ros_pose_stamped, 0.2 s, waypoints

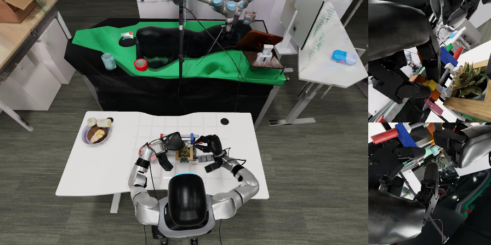R 324 -77 261, 35 88 -32, 38 18 91, 16, tips -8 76 126, 1 101 124, -44 50 62. L 364 23 203, 52 -2 -85, 6 100 1, 10, tips -14 -79 123, -12 -99 123, -52 -47 58. Camera -146 11 1138, 57 -3 -82, -7 -100 -1
right_pose: {position: {x: 0.3243, y: -0.0770, z: 0.2613}, orientation: {x: 0.268, y: 0.766, z: 0.583, w: 0.027}}
right_gripper: {position: 0.0159}
right_thumb: {thumb_x: -0.0081, thumb_y: 0.0756, thumb_z: 0.1261}
right_index: {index_x: 0.0015, index_y: 0.1007, index_z: 0.1241}
right_middle: {middle_x: -0.0437, middle_y: 0.0504, middle_z: 0.0620}
left_pose: {position: {x: 0.3635, y: 0.0232, z: 0.2026}, orientation: {x: 0.028, y: 0.962, z: -0.003, w: 0.272}}
left_gripper: {position: 0.0098}
left_thumb: {thumb_x: -0.0135, thumb_y: -0.0793, thumb_z: 0.1233}
left_index: {index_x: -0.0115, index_y: -0.0985, index_z: 0.1229}
left_middle: {middle_x: -0.0516, middle_y: -0.0473, middle_z: 0.0584}

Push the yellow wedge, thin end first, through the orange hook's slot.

right_pose: {position: {x: 0.3243, y: -0.0771, z: 0.2615}, orientation: {x: 0.268, y: 0.766, z: 0.584, w: 0.028}}
right_gripper: {position: 0.0227}
right_thumb: {thumb_x: -0.0081, thumb_y: 0.0764, thumb_z: 0.1259}
right_index: {index_x: 0.0016, index_y: 0.1001, index_z: 0.1239}
left_pose: {position: {x: 0.3636, y: 0.0230, z: 0.2026}, orientation: {x: 0.028, y: 0.962, z: -0.004, w: 0.273}}
left_gripper: {position: 0.0287}
left_index: {index_x: -0.0117, index_y: -0.0990, index_z: 0.1230}
